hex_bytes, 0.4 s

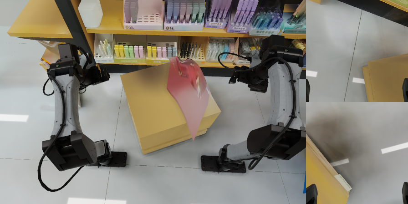R 370 595 428, -3 95 30, 94 13 -30, 91. L -246 609 468, 17 83 53, 94 -30 16, 98. Camera 857, 0 87 50, 100 0 0

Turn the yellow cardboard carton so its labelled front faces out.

6FF79D98D79C5F4ABC3C57328039325F18CE51D11B
